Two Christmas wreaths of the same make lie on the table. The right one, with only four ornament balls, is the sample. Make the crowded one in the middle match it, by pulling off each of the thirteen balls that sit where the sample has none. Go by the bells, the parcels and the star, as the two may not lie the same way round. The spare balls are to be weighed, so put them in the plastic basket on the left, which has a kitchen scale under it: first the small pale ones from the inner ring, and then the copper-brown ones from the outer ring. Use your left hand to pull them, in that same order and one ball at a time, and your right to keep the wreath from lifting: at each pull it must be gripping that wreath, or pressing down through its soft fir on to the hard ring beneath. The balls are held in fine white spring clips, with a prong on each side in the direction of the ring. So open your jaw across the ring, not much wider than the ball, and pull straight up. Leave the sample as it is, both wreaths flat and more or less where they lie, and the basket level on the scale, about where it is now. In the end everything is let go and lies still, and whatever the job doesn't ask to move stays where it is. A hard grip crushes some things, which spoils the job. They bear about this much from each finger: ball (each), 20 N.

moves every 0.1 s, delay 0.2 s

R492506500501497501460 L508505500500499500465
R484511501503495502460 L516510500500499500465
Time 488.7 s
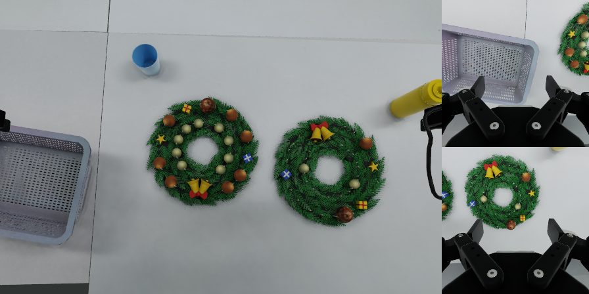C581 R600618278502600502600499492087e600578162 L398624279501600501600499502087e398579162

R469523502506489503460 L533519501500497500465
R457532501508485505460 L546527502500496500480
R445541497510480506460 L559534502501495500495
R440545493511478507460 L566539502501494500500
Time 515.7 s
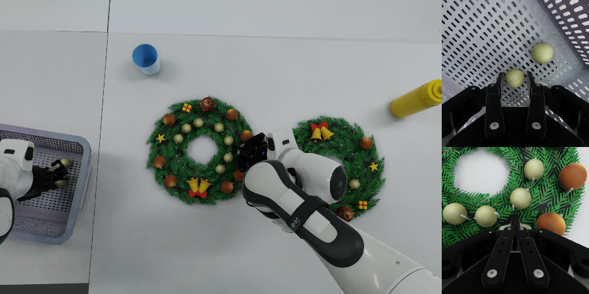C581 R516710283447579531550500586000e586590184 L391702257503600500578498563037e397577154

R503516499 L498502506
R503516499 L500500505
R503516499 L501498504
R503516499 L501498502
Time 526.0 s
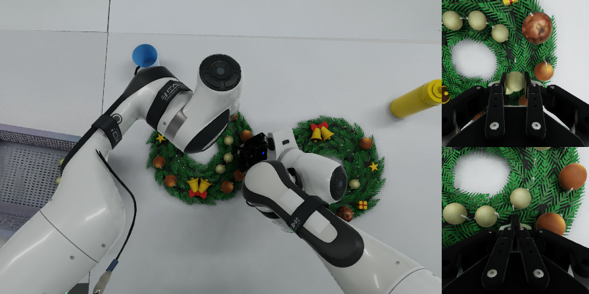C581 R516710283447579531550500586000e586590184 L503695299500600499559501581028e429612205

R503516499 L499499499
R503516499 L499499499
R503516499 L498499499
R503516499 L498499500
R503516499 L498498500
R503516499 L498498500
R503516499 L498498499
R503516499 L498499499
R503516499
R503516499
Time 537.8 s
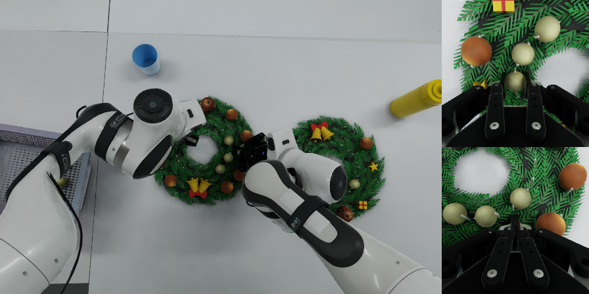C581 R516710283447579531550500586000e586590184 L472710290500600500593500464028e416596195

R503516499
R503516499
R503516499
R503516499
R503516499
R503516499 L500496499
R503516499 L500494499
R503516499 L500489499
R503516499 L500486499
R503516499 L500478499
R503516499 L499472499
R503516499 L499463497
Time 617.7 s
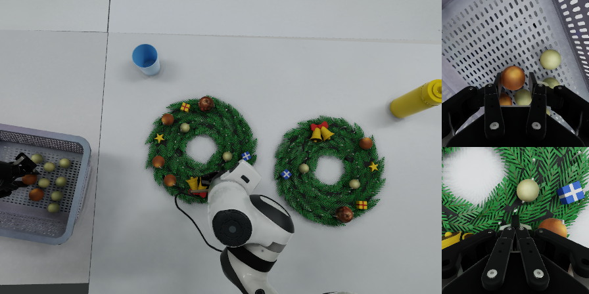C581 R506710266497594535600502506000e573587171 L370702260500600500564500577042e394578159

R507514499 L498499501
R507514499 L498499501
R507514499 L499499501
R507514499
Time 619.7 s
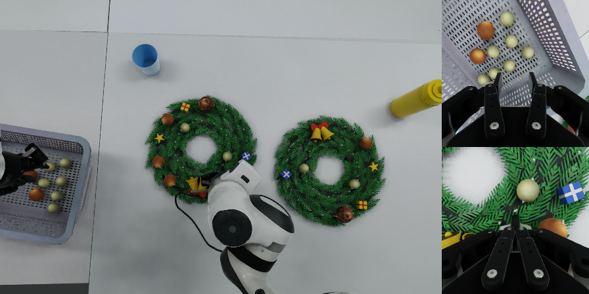C581 R506710266497594535600502506000e573587171 L394676262498600501567501574042e399577146

R507514499 L589495489498499497500
R507514499 L589498489498498496500
R507514499 L588505491498498496500
R507514499 L587511493497498496500
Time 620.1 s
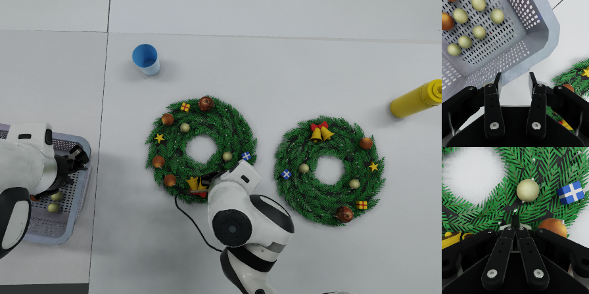C581 R506710266497594535600502506000e573587171 L419674261497600502568501573042e402577146

R507514499 L586520495497498496500
R507514499 L586527498498498496500
R507514499 L580538500498499496500
R507514499 L574546500498499497500
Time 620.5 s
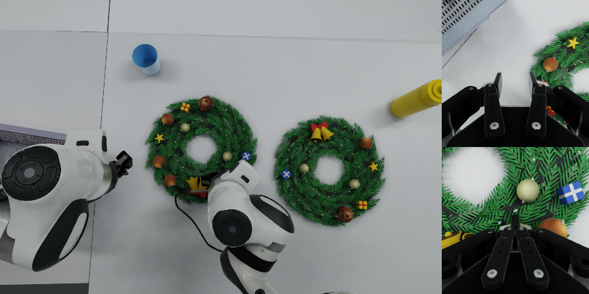C581 R506710266497594535600502506000e573587171 L443677259497600502569501572042e404577150

R507514499 L554551500498499498500
R507514499 L536554501
R507514499 L519548502
R507514499 L509541501
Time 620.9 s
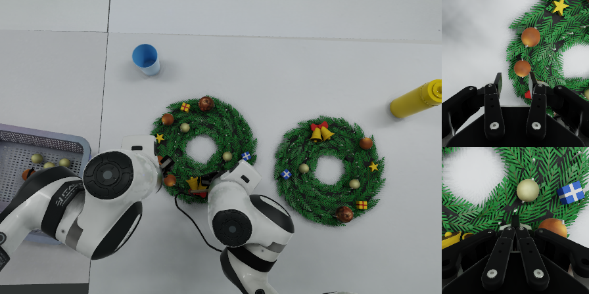C581 R506710266497594535600502506000e573587171 L463690258500600500570500572042e408579161

R507514499 L504531500
R507514499 L502525498
R507514499 L500519496
R507514499 L499517495
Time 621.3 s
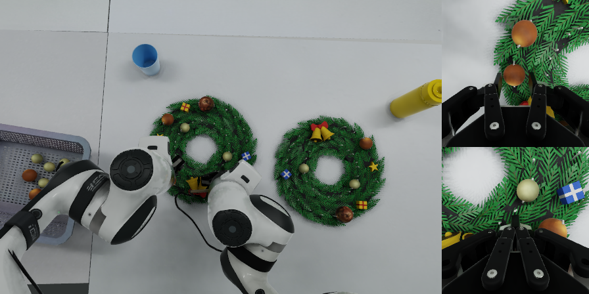C581 R506710266497594535600502506000e573587171 L467703259500600499570501571042e409582171

R507514499 L499511494
R507514499 L499507495
R507514499 L499504495
R507514499 L499502495
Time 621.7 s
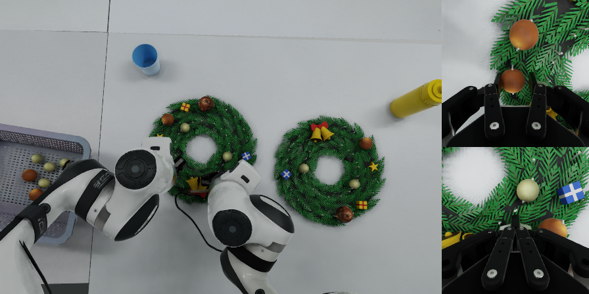C581 R506710266497594535600502506000e573587171 L467707260501600498570501571042e410583174

R507514499 L499502495
R507514499 L499502495
R507514499 L499501495
R507514499 L498500496
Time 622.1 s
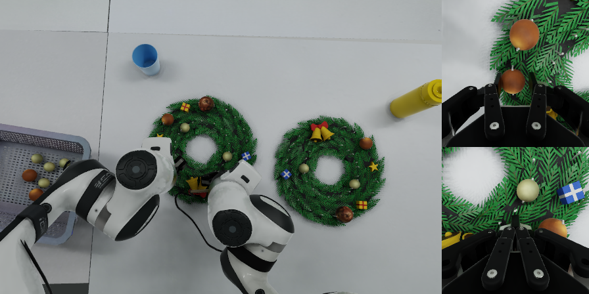C581 R506710266497594535600502506000e573587171 L467708259500600499569501572042e410583174

R507514499 L497498498
R507514499 L497497499
R507514499 L497496499
R507514499 L497496499
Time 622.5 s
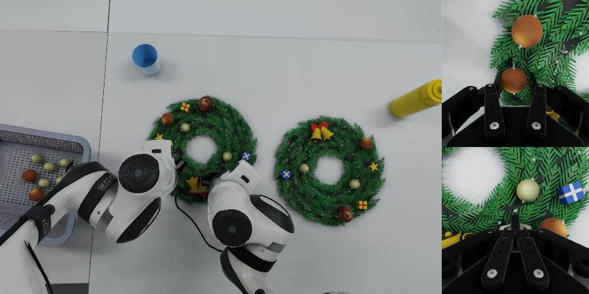C581 R506710266497594535600502506000e573587171 L468709259500600499569501573042e410583174

R507514499 L498497498
R507514499 L499498498
R507514499
R507514499
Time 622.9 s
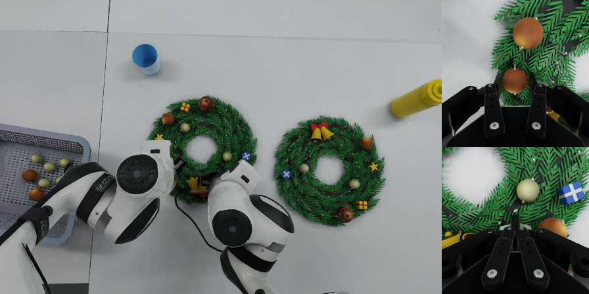C581 R506710266497594535600502506000e573587171 L467708259500600500568500573042e410583173

R507514499
R507514499
R507514499
R507514499 L501501500500500500491
R507514499 L501501500500500500491
R507514499 L501501501500500500492
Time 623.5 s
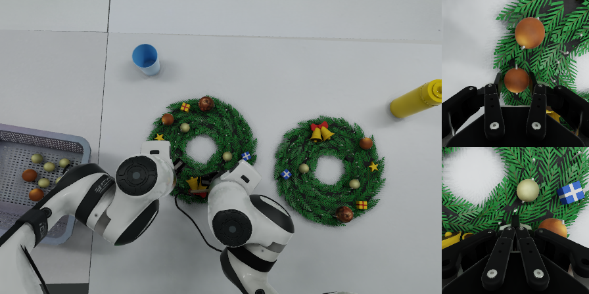C581 R506710266497594535600502506000e573587171 L467708258500600500569500573042e410582172

R507514499 L499501499
R507514499
R507514499
R507514499
R507514499
R507514499
R507514499
R507514499 L499499499
R507514499 L499496499
R507514499 L500492499
R507514499 L499487499
R507514499 L499478499
R507514499 L500469499
R507514499 L500456500
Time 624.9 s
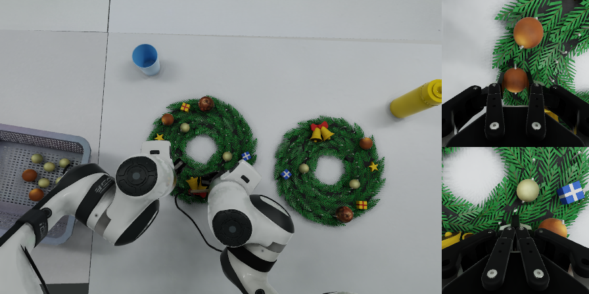C581 R506710266496594535600502506000e573587171 L467708258500600500569500573034e410582172

R507514499 L502446502
R507514499 L505455503
R507514499 L507469501499500497500
R507514499 L508484500498500496500
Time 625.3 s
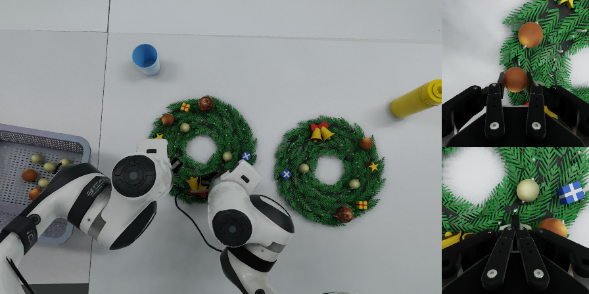C581 R506710266496594535600502506000e573587171 L465699258497600501568502573034e409581168

R507514499 L509493500498501496500
R507514499 L509496501498501496500
R507514499 L509496501498501496500
R507514499 L508496501498501497500
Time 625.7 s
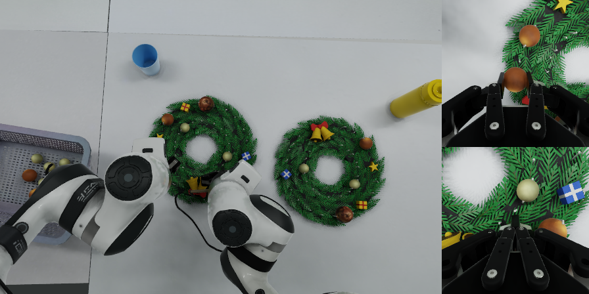C581 R506710266496594535600502506000e573587171 L465694258496600501568501574034e409580164

R507514499 L506496502
R507514499 L504498502
R507514499 L502500502
R507514499 L501502501
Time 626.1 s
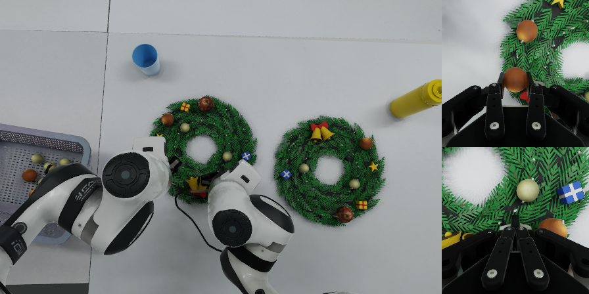C581 R506710266496594535600502506000e573587171 L466693258499600500568501573034e409580164

R507514499 L501503501
R507514499 L501503501
R507514499
R507514499
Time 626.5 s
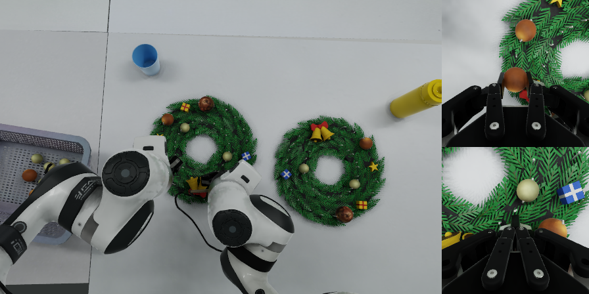C581 R506710266496594535600502506000e573587171 L467693258499600500568501573034e409580165

R507514499
R507514499
R507514499
R507514499
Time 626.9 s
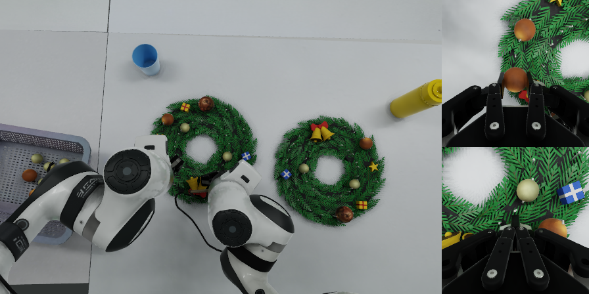C581 R506710266496593535600502506000e573587171 L467693258500600499568501573034e409580165

R507514499 L494491499501502500500
R507514499 L490484498501504500500
R507514499 L474473495501508500500
R507514499 L458465490501511500500
R507514499 L439461485501515500500
R507514499 L426461481502516500500
R507514499 L418467475502517500500
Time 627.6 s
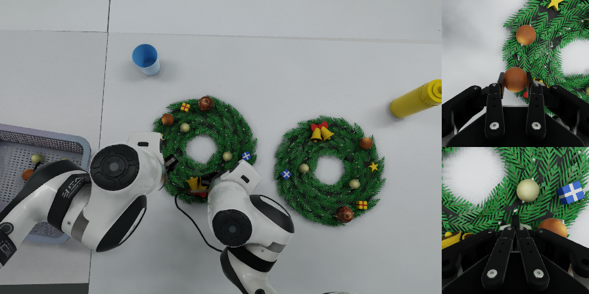C581 R506710266496593535600502506000e573587171 L462688259500600498575501566034e407579162

R507514499 L415472472502517500500
R507514499 L416479470502518500500
R507514499 L417483470502518499500
R507514499 L418488471502518499500
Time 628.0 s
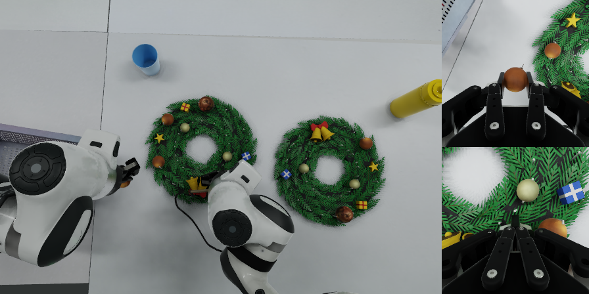C581 R506710266496593535600502506000e573587171 L439678257499600498586502552034e403577149

R507514499 L418491471502518499500
R507514499 L417496472502518500500
R507514499 L416499472502519501500
R507514499 L416505472502519502500
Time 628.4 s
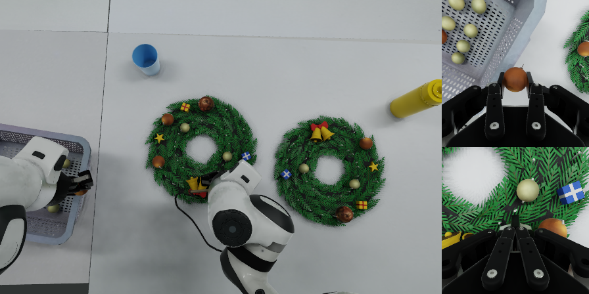C581 R506710266496593535600502506000e573587171 L415674252502600498594499535034e399577138

R507514499 L417509473502519503500
R507514499 L420518473502519503500e494504477
R507514499 L423525475502520502500e495503484
R507514499 L435538479503519502500
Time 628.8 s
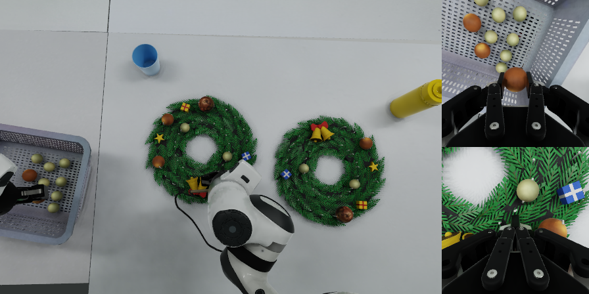C581 R506710266496593535600502506000e573587171 L391675247502600498599499517034e395578132

R507514499 L445548483504518502500
R507514499 L464554488503516503500
R507514499 L478556493502514503500
R507514499 L489548497501509503500
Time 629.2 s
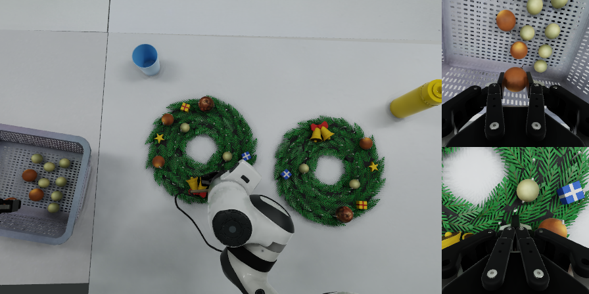C581 R506710266496593535600502506000e573587171 L371684242502600499600498499034e394578132

R507514499 L494540499501506503500
R507514499 L496531500501503503500
R507514499 L496524499502503503500
R507514499 L497517499502502502510
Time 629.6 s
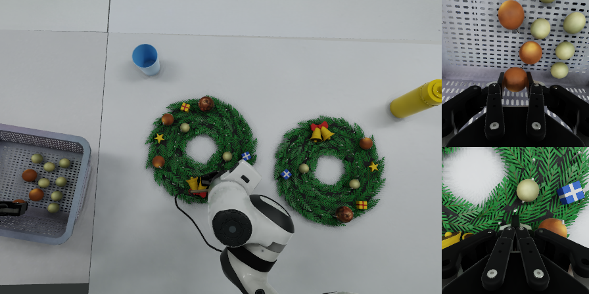C581 R506710266496593535600502506000e573587171 L368696241502600498600498491034e393578137

R507514499 L497512498502502502510
R507514499 L497508498502502502510
R507514499 L498506498502502502500
R507514499 L498505498502502502500
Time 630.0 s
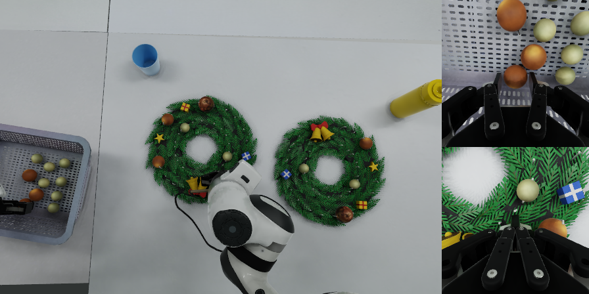C581 R506710266496593535600502506000e573587171 L368700241501600498600498491043e393577141

R507514499 L498505498502502502500
R507514499 L498505498502502502500
R507514499 L499505498
R507514499 L500503498
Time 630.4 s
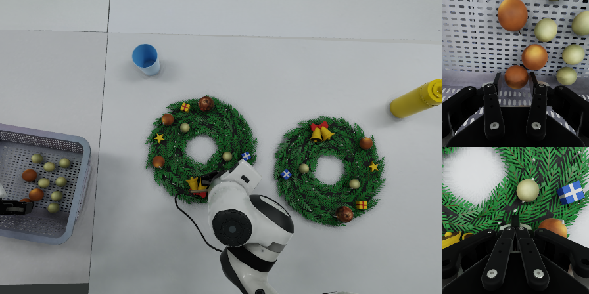C581 R506710266496593535600502506000e573587171 L367701241501600498599499490043e392577141

R507514499
R507514499
R507514499 L501497500
R507514499 L501497500
